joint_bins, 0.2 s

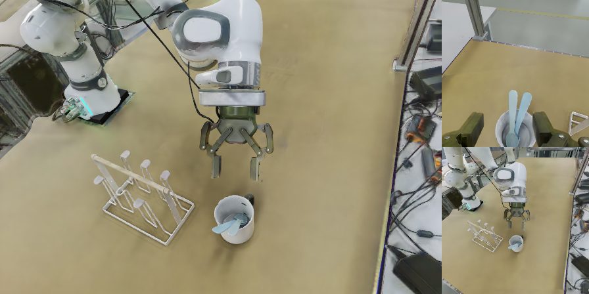R joints 12 27 -27 -107 -50 140 103, 669 -264 206, 18 -69 -70, -97 -26 1, 62. Camera 860 -600 750, -35 56 -75, 91 41 -12

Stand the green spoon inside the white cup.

done
